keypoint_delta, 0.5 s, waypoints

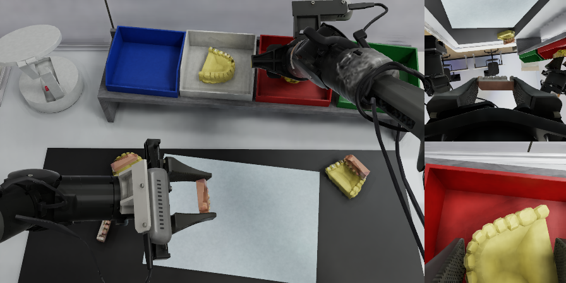R 139 626 505, 1 80 60, 100 -1 1, 58. L -19 585 231, 91 38 16, -12 -13 98, 51. Camera 770, -1 88 48, 100 1 0

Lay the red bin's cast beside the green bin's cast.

R478478439485532413434518491 L500500500501501489499499510
